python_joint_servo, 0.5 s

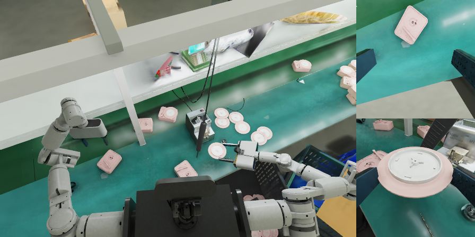R joints -65 20 32 -111 135 23 -86, 384 -260 150, 38 82 -43, 91 -42 2, 89. L joints -157 -65 129 -103 -75 133 -63, 411 413 308, -3 0 -100, -1 -100 0, 94. Camera -103 21 1254, 56 -3 -83, -7 -100 -1
right.servo_j([-1.136, 0.344, 0.561, -1.929, 2.359, 0.405, -1.497])
right.gripper.move(0.089)
left.servo_j([-2.733, -1.135, 2.255, -1.798, -1.314, 2.317, -1.094])
left.gripper.move(0.094)

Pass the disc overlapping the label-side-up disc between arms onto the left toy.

right.servo_j([-1.130, 0.333, 0.535, -1.946, 2.382, 0.397, -1.508])
right.gripper.move(0.082)
